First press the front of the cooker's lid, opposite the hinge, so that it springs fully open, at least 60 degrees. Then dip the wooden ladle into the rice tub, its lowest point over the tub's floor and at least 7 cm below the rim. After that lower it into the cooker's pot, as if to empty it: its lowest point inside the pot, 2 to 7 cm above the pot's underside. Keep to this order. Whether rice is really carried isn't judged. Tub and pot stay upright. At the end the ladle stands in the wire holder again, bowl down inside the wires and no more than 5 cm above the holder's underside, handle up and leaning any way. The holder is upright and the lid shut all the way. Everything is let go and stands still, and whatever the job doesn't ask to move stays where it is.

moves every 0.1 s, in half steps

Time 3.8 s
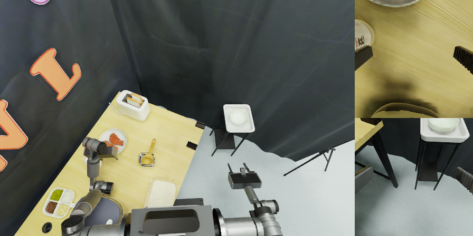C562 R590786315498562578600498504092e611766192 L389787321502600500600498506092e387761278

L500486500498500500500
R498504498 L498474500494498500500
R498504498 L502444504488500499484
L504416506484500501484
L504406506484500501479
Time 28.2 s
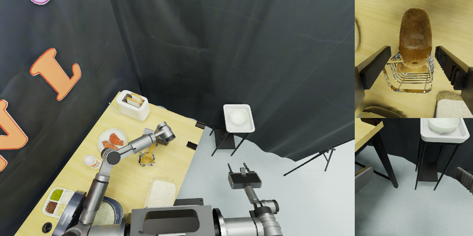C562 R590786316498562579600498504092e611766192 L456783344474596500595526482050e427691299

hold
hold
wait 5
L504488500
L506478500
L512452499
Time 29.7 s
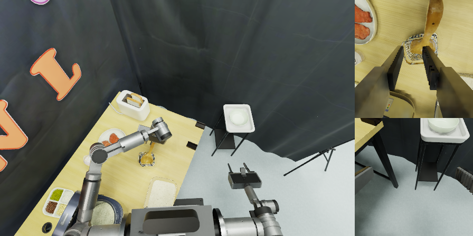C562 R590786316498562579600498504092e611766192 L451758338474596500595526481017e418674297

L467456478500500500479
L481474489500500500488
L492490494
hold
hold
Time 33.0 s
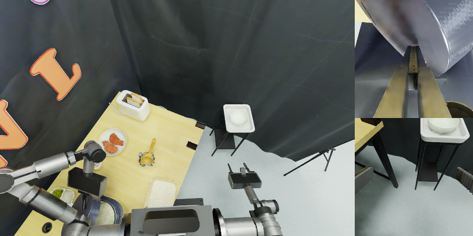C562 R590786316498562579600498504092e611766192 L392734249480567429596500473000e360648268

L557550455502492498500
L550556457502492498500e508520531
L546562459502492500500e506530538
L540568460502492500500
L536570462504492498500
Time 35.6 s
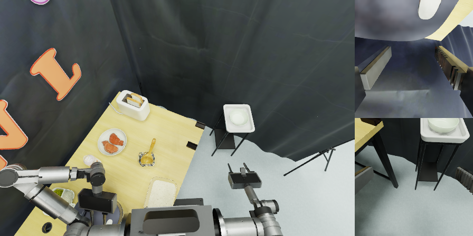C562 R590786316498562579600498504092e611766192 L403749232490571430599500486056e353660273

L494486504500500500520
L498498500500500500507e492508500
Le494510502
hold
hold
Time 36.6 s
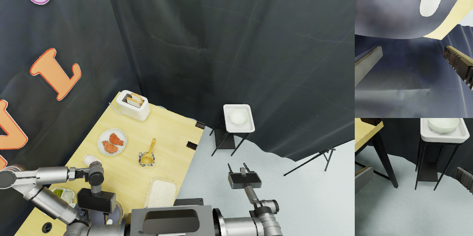C562 R590786316498562579600498504092e611766192 L403748232490571430599500486070e352660272

hold
hold
hold
hold
hold
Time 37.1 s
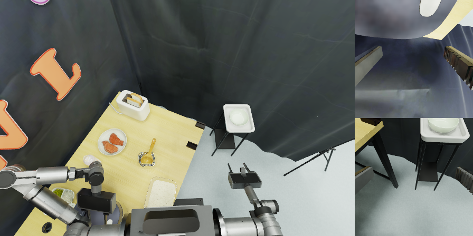C562 R590786316498562579600498504092e611766192 L403748232490571430599500486070e352660272

done
